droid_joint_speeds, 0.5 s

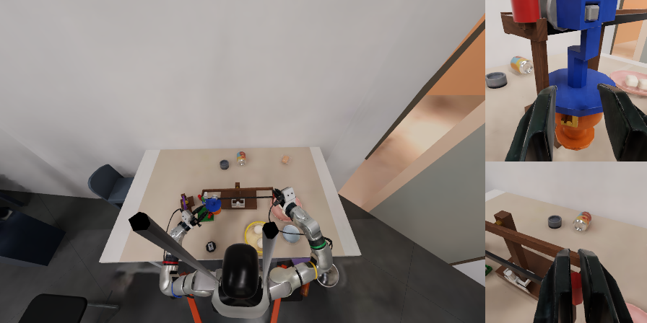R joints -64 -80 13 -8 99 50 -3, 369 -143 313, 83 51 -24, 52 -85 0, 7. L joints -2 57 12 -5 -64 2 -41, 321 205 190, 74 -66 8, -67 -74 6, 32. Camera -71 -6 1077, 63 2 -78, 3 -100 0

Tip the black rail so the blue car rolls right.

[0.33, -0.01, -0.08, -0.13, -0.10, -0.22, 0.06, 0.92, 0.00, 0.00, 0.00, 0.00, 0.00, 0.00, 0.00, 0.60]
